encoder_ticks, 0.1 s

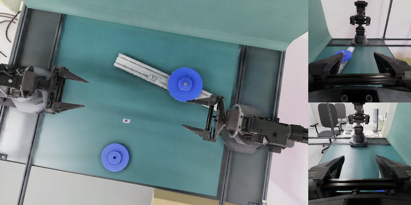R joints 0 -56 67 0 -6 -2, 0 -181 301, 1 100 -8, 100 -1 5, 74. L joints 1 -53 68 0 -13 -1, 2 175 308, 2 -100 -3, -100 -2 1, 73. Camera -68 -87 1115, 10 2 -99, 18 -98 0
2049,1408,2815,2048,1980,2027,74,2056,1440,2818,2051,1903,2037,73

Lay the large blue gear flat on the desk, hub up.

2009,1418,2755,2060,2135,2018,74,2056,1440,2818,2051,1903,2037,73
